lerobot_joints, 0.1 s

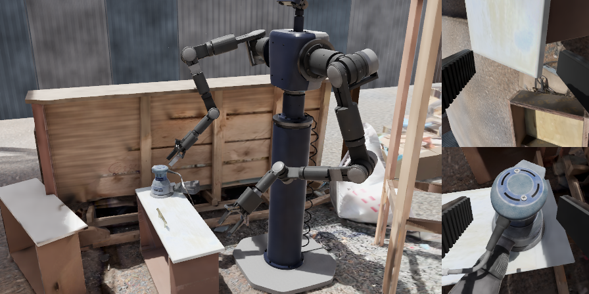R joints -16 81 107 95 4 -65 -17, 535 -282 553, 70 -7 -71, -11 -99 0, 73. L joints -72 -80 146 -94 58 60 9, 430 238 440, 73 5 -68, -68 -3 -73, 72. Camera 966 1602 1333, -33 -88 -34, -94 35 0
{"right_j1.pos": -15.7, "right_j2.pos": 80.5, "right_j3.pos": 107.3, "right_j4.pos": 94.9, "right_j5.pos": 4.2, "right_j6.pos": -65.4, "right_j7.pos": -17.4, "right_grip.pos": 97, "left_j1.pos": -72.4, "left_j2.pos": -80.1, "left_j3.pos": 145.7, "left_j4.pos": -93.7, "left_j5.pos": 57.7, "left_j6.pos": 60.3, "left_j7.pos": 8.9, "left_grip.pos": 96}

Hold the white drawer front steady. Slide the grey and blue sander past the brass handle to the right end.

{"right_j1.pos": -12.2, "right_j2.pos": 80.4, "right_j3.pos": 107.4, "right_j4.pos": 99.7, "right_j5.pos": 5.7, "right_j6.pos": -67.1, "right_j7.pos": -18.1, "right_grip.pos": 99, "left_j1.pos": -71.1, "left_j2.pos": -79.9, "left_j3.pos": 145.9, "left_j4.pos": -98.9, "left_j5.pos": 56.5, "left_j6.pos": 62.7, "left_j7.pos": 12.9, "left_grip.pos": 99}
